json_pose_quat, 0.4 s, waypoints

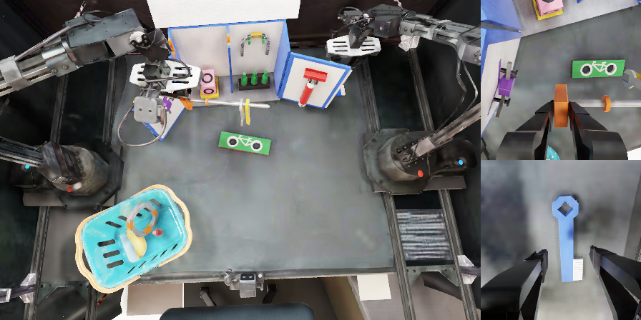R 310 -330 50, 1 1 -100, -1 -100 -1, 38. L 133 137 232, -4 -17 -99, -21 -96 17, 14. Camera -182 14 814, 25 -1 -97, -5 -100 -1
{"right": {"position": [0.310, -0.330, 0.050], "rotation": [0.004, -1.000, 0.003, -0.007], "gripper": 0.038}, "left": {"position": [0.133, 0.137, 0.232], "rotation": [0.085, 0.990, -0.109, -0.013], "gripper": 0.014}}

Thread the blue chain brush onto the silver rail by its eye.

{"right": {"position": [0.300, -0.328, 0.023], "rotation": [0.000, -1.000, -0.005, 0.000], "gripper": 0.039}, "left": {"rotation": [0.085, 0.990, -0.110, -0.013], "gripper": 0.000}}
